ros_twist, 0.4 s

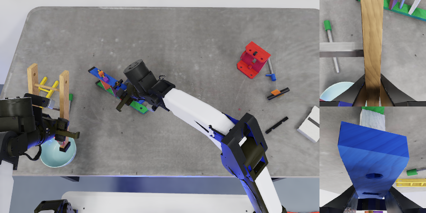R 411 151 106, 40 56 -72, -84 54 -5, 26. L 247 291 196, 52 -14 -84, -24 -97 2, 12. Camera 13 15 839, 41 1 -91, 2 -100 0

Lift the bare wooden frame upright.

right_twist: {linear: {x: 0.008, y: 0.019, z: -0.009}, angular: {x: 0.00, y: 0.01, z: -0.02}}
right_gripper: {position: 0.000}
left_twist: {linear: {x: -0.001, y: 0.000, z: 0.001}, angular: {x: 0.00, y: -0.01, z: 0.00}}
left_gripper: {position: 0.000}
